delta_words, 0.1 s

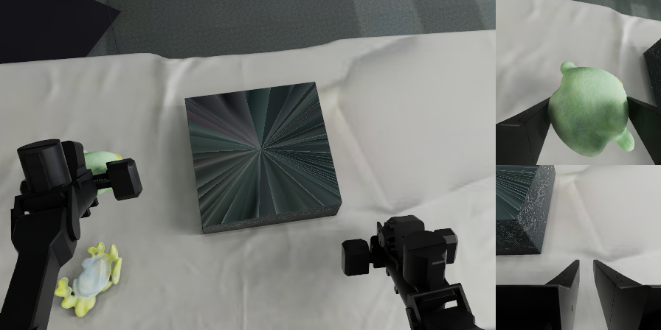R 243 886 237, -9 62 78, 99 -1 12, 14. L -267 835 320, 1 76 64, 98 -14 14, 69. Camera 944, 0 93 37, 100 0 0

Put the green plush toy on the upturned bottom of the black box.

R right 0 tipaway 0 L right 106 up 19 away 37 cw 9 close 5
